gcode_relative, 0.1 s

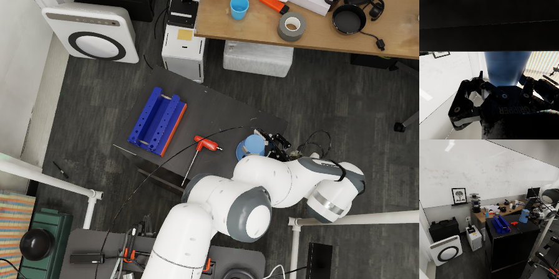R 528 -170 74, 43 90 8, -90 42 5, 88. Camera 244 -86 1257, 23 4 -97, 16 -99 0

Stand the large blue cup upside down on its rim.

G91 G1 X-3.2 Y-6.5 Z0.7 A-0.6 B-0.1 C-0.2 S87.8
